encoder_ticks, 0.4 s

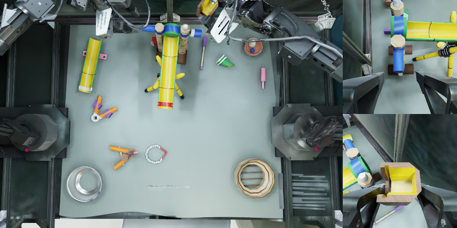R joints -45 -3 14 1 32 -8, 340 -106 236, 49 53 -69, 79 -61 9, 44. L joints 55 10 -1 141 -65 -105, 317 100 218, -6 -66 -75, -99 13 -4, 42. Camera 3 -2 854, 7 0 -100, 0 -100 0
1542,2019,2203,2055,2409,1960,44,2676,2157,2038,3648,1313,855,42

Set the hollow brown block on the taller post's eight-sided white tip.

1579,2044,2118,2117,2469,1928,0,2676,2157,2038,3648,1313,855,42
